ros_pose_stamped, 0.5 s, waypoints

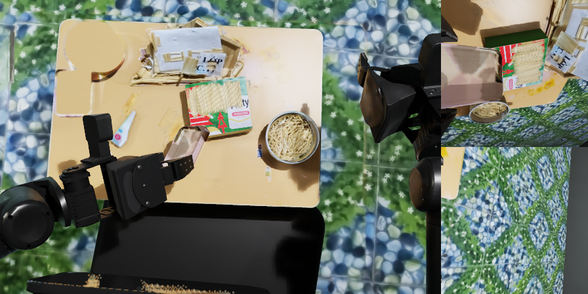R 457 -330 220, 80 13 -58, 15 -99 0, 105. L 244 57 130, 38 -65 -66, -8 -73 68, 76. Camera 190 -36 1012, 10 1 -100, 4 -100 0
right_pose: {position: {x: 0.4574, y: -0.3297, z: 0.2200}, orientation: {x: -0.887, y: -0.067, z: -0.456, w: 0.037}}
right_gripper: {position: 0.1046}
left_pose: {position: {x: 0.2442, y: 0.0575, z: 0.1295}, orientation: {x: 0.910, y: 0.035, z: 0.193, w: 0.365}}
left_gripper: {position: 0.0757}

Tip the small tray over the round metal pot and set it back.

right_pose: {position: {x: 0.4574, y: -0.3296, z: 0.2200}, orientation: {x: -0.887, y: -0.067, z: -0.456, w: 0.037}}
left_pose: {position: {x: 0.2363, y: 0.1131, z: 0.1254}, orientation: {x: 0.914, y: -0.104, z: 0.286, w: 0.266}}
left_gripper: {position: 0.0599}
